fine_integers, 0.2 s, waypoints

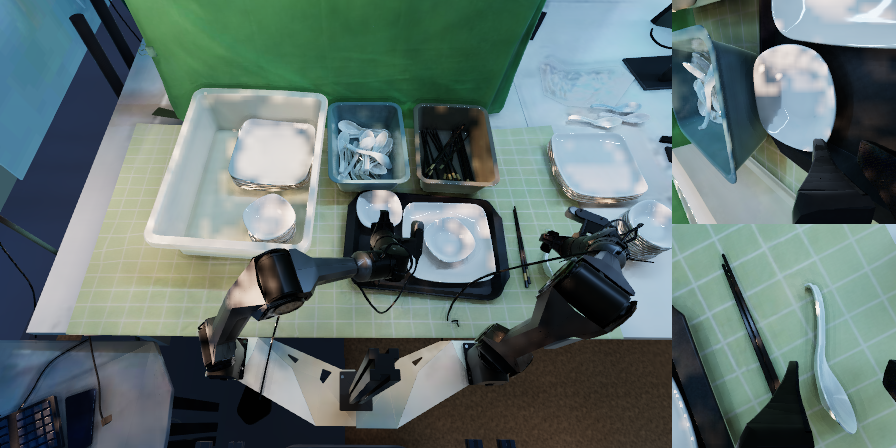R 256 -520 74, 38 -18 -91, -43 -90 -1, 69. L 298 -61 70, 68 4 -73, -73 1 -68, 29. Camera -136 46 925, 47 1 -88, 2 -100 0
25580,-51987,7361,29102,-6684,6372,6915,29813,-6144,6996,-17766,17632,-6658,2918

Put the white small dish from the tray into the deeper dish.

25571,-51984,7291,29164,-6602,6368,7016,32831,-7087,3496,-17703,17716,-6771,3042
